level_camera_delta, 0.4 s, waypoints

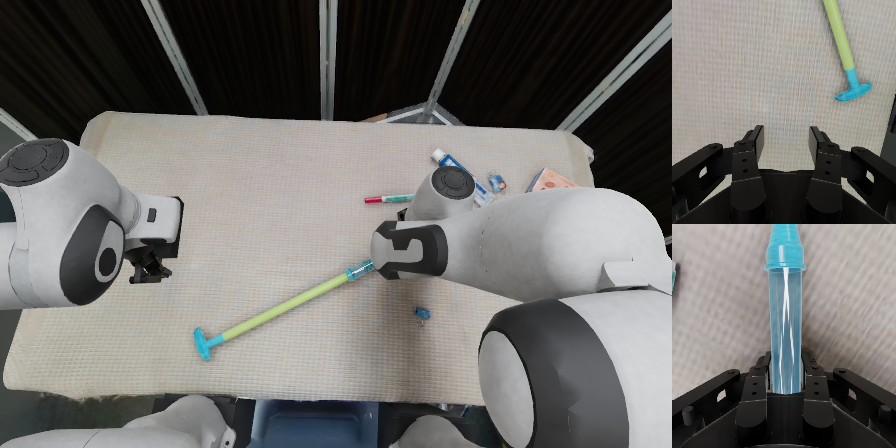R 199 842 274, 0 100 0, 46 0 -89, 25. L -300 661 185, 1 100 -4, 5 -4 -100, 43. Camera 863, 2 93 36, 100 -2 0

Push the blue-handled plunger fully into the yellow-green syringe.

R504488499499516500475 L462573488497490501480
